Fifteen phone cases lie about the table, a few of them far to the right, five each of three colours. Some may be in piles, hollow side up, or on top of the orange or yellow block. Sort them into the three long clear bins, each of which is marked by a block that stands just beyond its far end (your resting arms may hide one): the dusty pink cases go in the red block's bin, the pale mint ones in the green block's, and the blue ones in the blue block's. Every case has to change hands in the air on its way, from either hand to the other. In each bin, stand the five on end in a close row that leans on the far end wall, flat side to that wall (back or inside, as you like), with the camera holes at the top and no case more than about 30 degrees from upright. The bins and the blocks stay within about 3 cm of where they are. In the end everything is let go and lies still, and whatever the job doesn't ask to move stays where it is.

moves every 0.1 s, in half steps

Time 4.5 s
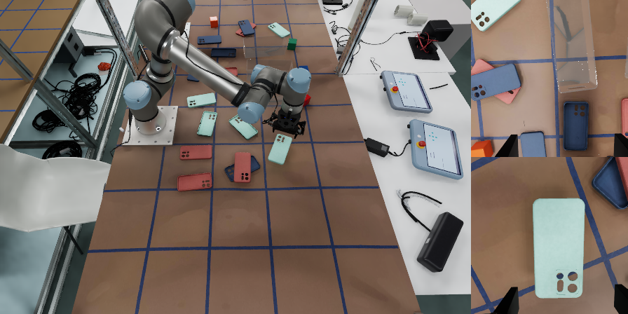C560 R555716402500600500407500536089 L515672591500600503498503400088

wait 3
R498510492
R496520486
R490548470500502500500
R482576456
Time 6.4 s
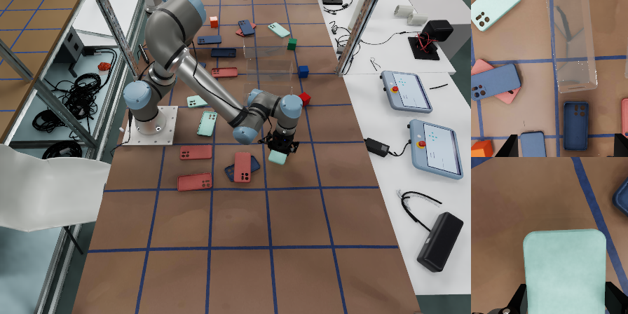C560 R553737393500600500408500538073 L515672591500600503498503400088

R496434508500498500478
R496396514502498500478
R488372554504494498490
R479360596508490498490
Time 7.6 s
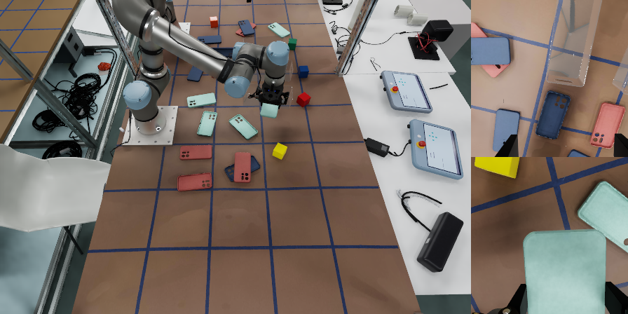C560 R542710442503599513403500524073 L516672583487599497532501405088

R441462726518480496490 L511494404478392536500
R441462728516480496490 L511496400474388536500
R441462728516480496490 L513498396470386532500
R441464728516480498490 L515498394466384530500
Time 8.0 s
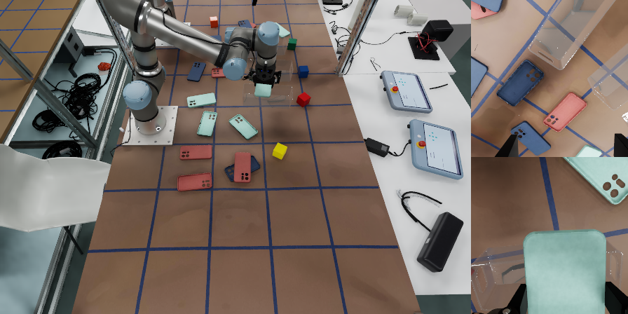C560 R535706469503598520401500515073 L517671570479595479571500429088

R441464728518480498490 L515502392462386526500
R441464726518480498490 L517508390460386522500
R441464724518480498490 L515514394462396516500
R441462720518480498490 L515518398464404510500
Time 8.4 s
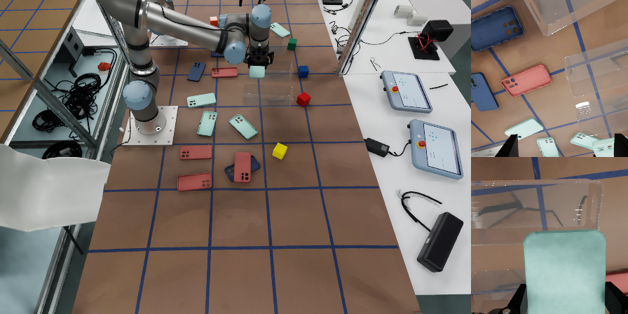C560 R528702496502596527400500507073 L519672557486589456595500469088

R449464698516482500490 L512526410470422506500
R453468676514484500490 L510532420476438504500
R465476636510488500490 L504530438484458502500
R473482602508490500490 L502526454490474500500
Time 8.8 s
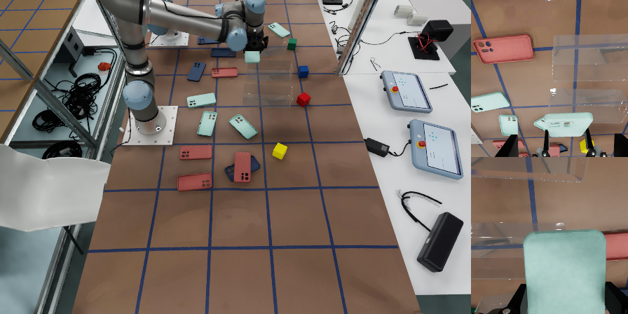C560 R523698516500595532400500501073 L521676548498583445600500496088

R482488566504494500490 L500518470494486500500
R488494540 L500510482496494500500
R494496522 L500506490
R496498512 L500502494
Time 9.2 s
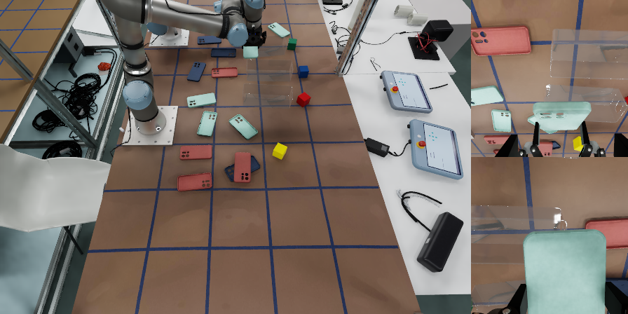C560 R521697523499594534400500499073 L521678545501582443600500501088

R498498506
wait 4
L500510494
L500520488
L500542474
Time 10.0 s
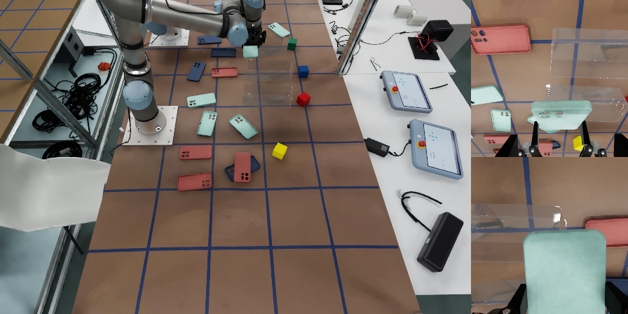C560 R521697524499594534400500498073 L521679544501582442600500501088

L500562460500498500500
L500572454
L502574452
L500562460
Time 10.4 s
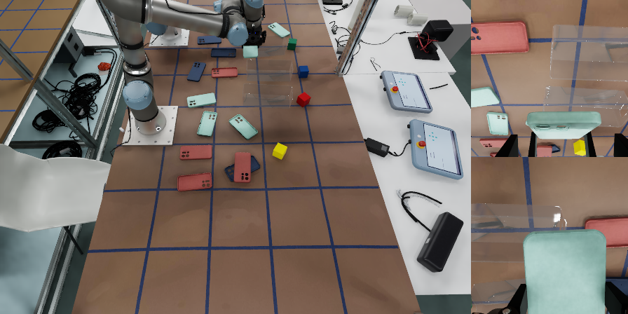C560 R521697524499594534400500498073 L521686539501582442600500502088

L500548468
L500532480500498500462
L500518488500498500462
L500510494500498500462
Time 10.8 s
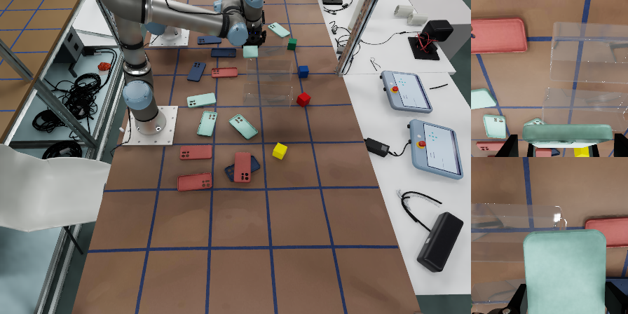C560 R521697524499594534400500498073 L521691535501582442600500503082

L500504498
R500500500500500500516 L500502500500500500474
R500500500500500500516 L500502500500500500476
R500488496500500500516 L502502514500500500476
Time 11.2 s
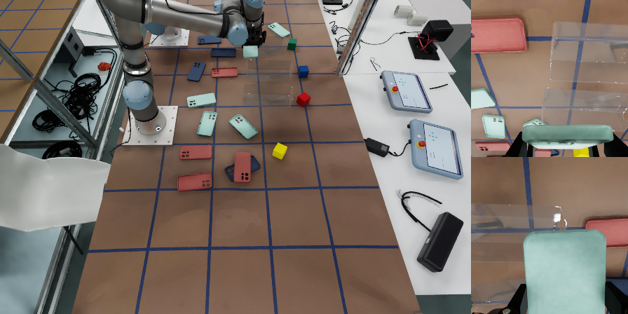C560 R521697524499594534400500498074 L521691535502582442600500503074

R500476492500500500516 L504504526500500500476
R496444472500498500513 L518508562506510500490
R492418452500494500500 L529510594512518500490
R466428412496478500500 L553510616528544496490
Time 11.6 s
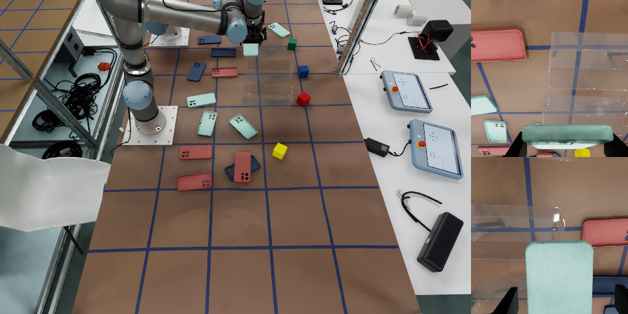C560 R521691521499594534400500497089 L522693541500583444600500500074

R439446376492462498500 L573510630544568494490
R413480346488446498500 L587510628556590486490
R395510329486436498500 L597508621566604480490
R385530321484430496500 L603506615568612472490
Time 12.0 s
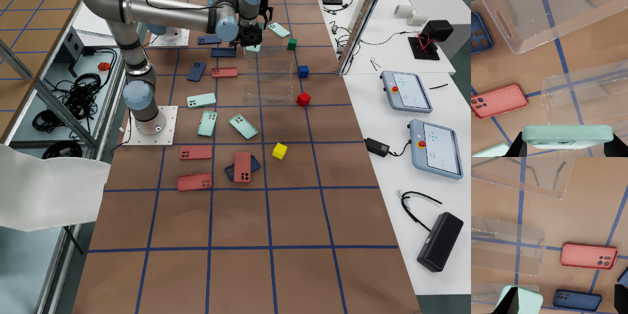C560 R514687507495595530402501482089 L531694554490592461596499473074

R381542317484426496500 L607504609568616464490
R379548317484426494500 L609504605564618456490
R377550315486424494500 L613502603558618448490
R377550315486424492500 L613502599550616442490
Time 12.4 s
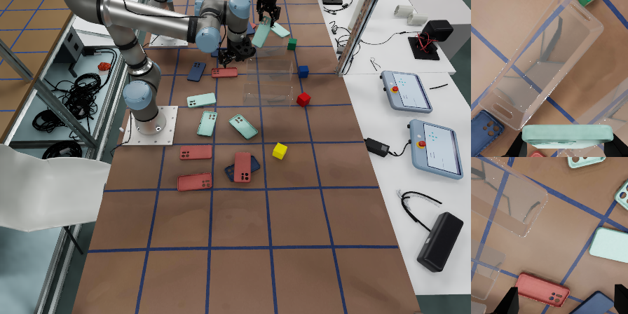C560 R498692482489597520414501449089 L545696569497600495567498426074

R377550315486424492500 L613500597544614438490
R377552317488426490500 L598502587534600442490
R377552317488426490500 L586496578526590446490
R377552317490426488500 L566494562518568456490
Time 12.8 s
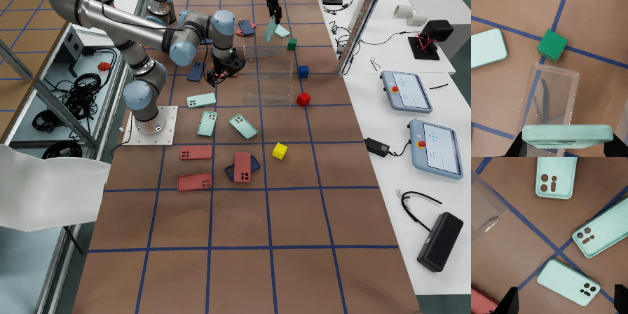C560 R484698459489599511434501425089 L557697579522597505529498404074

R377552317490424488500 L548494546512552466490
R377552317490424486500 L530494530508532478490
R377552317492424486500 L518494518504520486490
R381552323492426486500 L510494510502510492490
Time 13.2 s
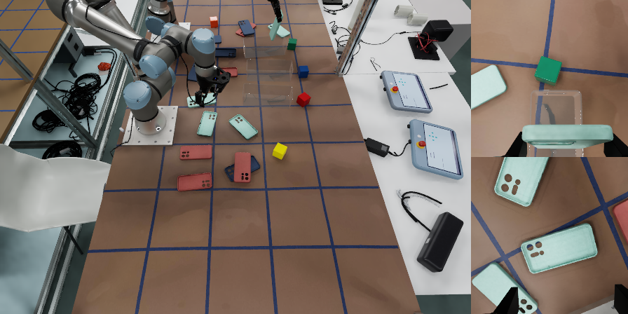C560 R469704437492600504460501408089 L562697583533594504512500401074

R383550327494428486500 L504494506502504496490
R395546345496436488500 L502494504
R407540363496442488500 L502496504
R427532396498456492500 L500496504
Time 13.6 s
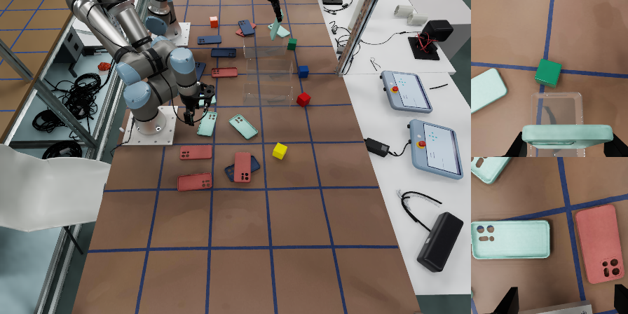C560 R458708419497600501484501401089 L562697584534594504511500401074

R446524422498466494500 L500496504
R466516452500480496500 L500496502
R480510472500488498500 L500496502
R488506486500494498500 L500496502
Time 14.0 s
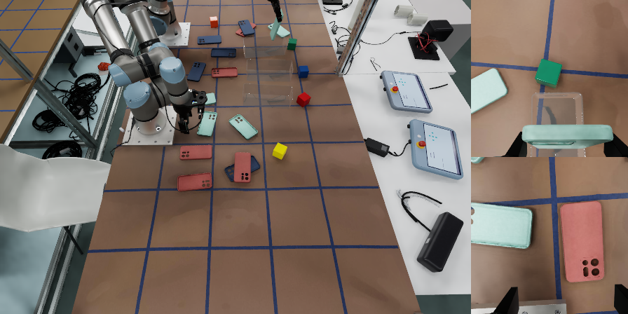C560 R452711410499600500497500400089 L562697584534594504511500401074

R494504494 L500496502
R496502496 L500496502
L500496502
L500496502
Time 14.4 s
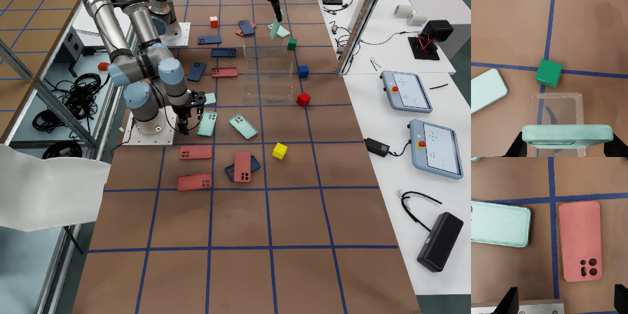C560 R451711409500600500498500400089 L562697584534594504511500401074

L500496502
hold
hold
hold
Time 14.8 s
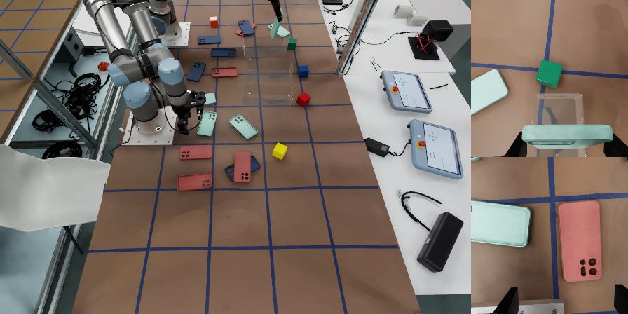C560 R451711409500600500498500400089 L562696584535594504511500401074

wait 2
R506514496 L510512500
R510526490500498500500 L518524502
R524562472500496500500 L542554504
R534592456500494500500 L564580508
R544622444500492500500 L574598508498500502490
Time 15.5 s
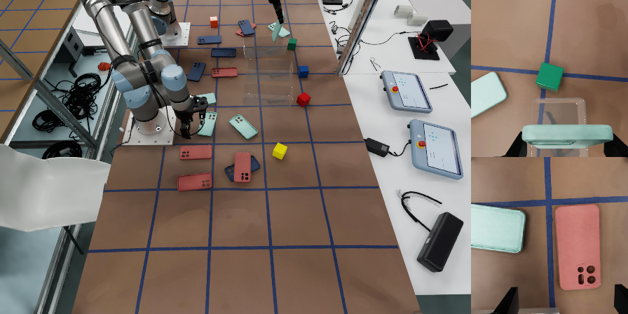C560 R453716407500600500499500400089 L565700585534594504511500401074

R548642438500492500500 L578608508
R540646448500492500500 L568602508
R532646460500494500500 L558594506
R520628476 L542574504
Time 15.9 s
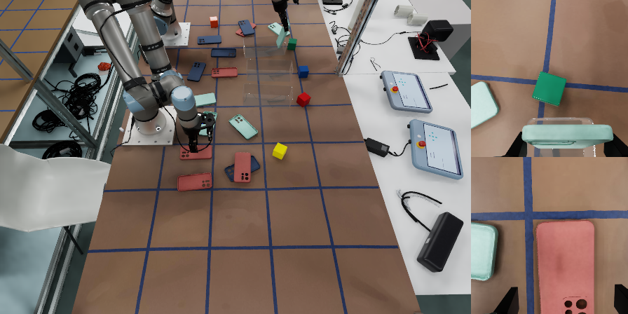C560 R458735400500600500503500400089 L574713586534594504511500401074

R512612488 L530558502
R506584494 L518538502
R502562498 L510524500
R500538500500500500462 L506514500500498500515
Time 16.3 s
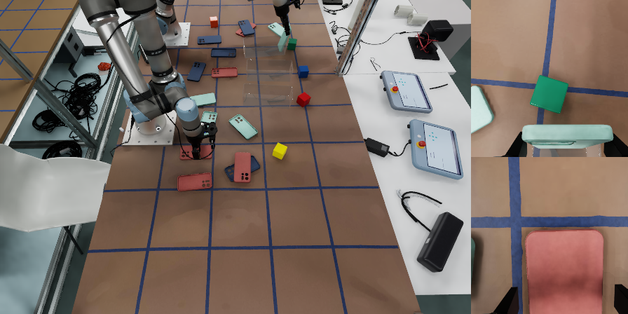C560 R459746398500600500504500400089 L577718586534594504511500401074

R500522500500500500462 L504508500500498500515
R500512500500500500462 L496494498500498500515
R500506500 L490482498500500500515
R502488500500500500476 L470448494500500500513
